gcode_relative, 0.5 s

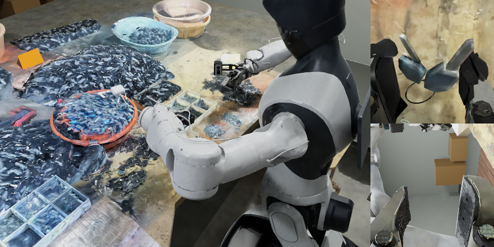R 365 -142 152, 14 99 -8, -1 -8 -100, 35. L 336 227 86, -4 -46 -89, -100 4 3, 42. Camera -132 896 928, 42 -63 -65, -83 -56 1

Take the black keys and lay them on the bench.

T1 G91 G1 X0.0 Y0.0 Z0.0 A0.0 B0.0 C0.0 S36.1
T2 G91 G1 X-12.5 Y47.8 Z-45.1 A18.9 B-1.5 C1.0 S0.0
